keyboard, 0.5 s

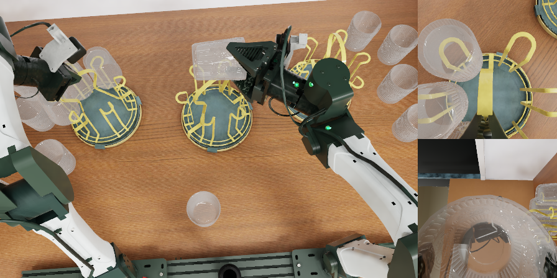R 34 568 361, -86 0 51, 0 100 1, 78. L -314 691 397, 41 84 36, 65 0 -76, 5. Camera 903, -2 94 34, 100 2 0

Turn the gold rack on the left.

R> x41 L> s1 x5
